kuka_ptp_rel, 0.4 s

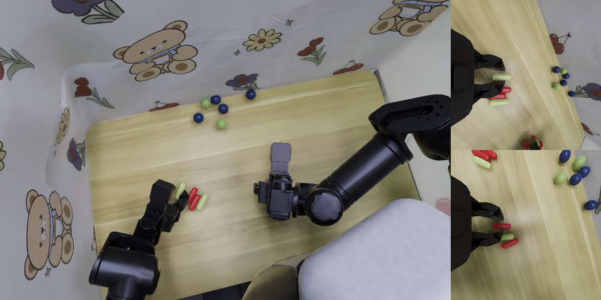R joints -72 -21 124 -124 -138 -47 -74, 257 -21 26, 19 -6 -98, -31 -95 0, 27. L joints 32 40 2 -133 21 54 -13, 307 244 16, 48 -32 -82, -55 -83 0, 27. Camera 197 125 956, 21 -5 -98, -22 -97 0

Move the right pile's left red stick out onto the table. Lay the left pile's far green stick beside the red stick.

R: PTP_REL {A1 -0.13, A2 0.02, A3 0.05, A4 -0.37, A5 0.13, A6 -0.22, A7 -0.30}
R: GRIP(26.0)
L: PTP_REL {A1 -0.06, A2 -0.05, A3 -0.02, A4 0.08, A5 0.00, A6 0.04, A7 -0.01}
L: GRIP(26.4)
